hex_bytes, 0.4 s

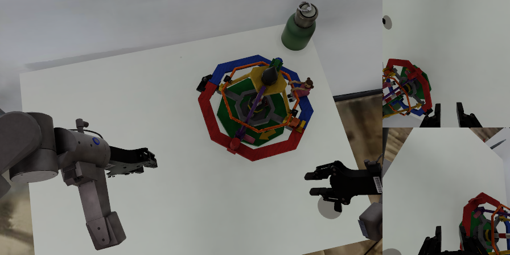R 256 812 143, -76 65 8, -38 -54 75, 29. L -88 737 165, 46 89 9, -86 46 -21, 25. Camera 960, 0 95 31, 100 0 0

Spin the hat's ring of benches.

80E8107FB7F58097FE929800800800800800800A0F
